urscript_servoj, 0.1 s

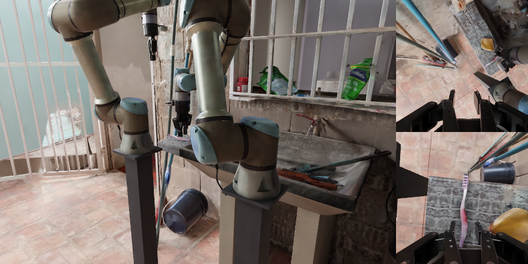R joints 142 -67 107 -130 -90 137, 236 227 35, 0 1 -100, 99 10 0, 38. L joints 100 -112 95 -73 -92 223, 285 478 404, 0 -4 -100, -53 -85 4, 36. Camera -718 -634 415, 75 60 -28, 62 -78 0
servoj([2.4835, -1.1733, 1.8740, -2.2770, -1.5655, 2.3924]) # right
rq_move(145) # right
servoj([1.7491, -1.9587, 1.6629, -1.2737, -1.6090, 3.8931]) # left
rq_move(149) # left

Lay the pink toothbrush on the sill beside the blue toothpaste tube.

servoj([2.4835, -1.1396, 1.8882, -2.3228, -1.5655, 2.3927]) # right
rq_move(150) # left
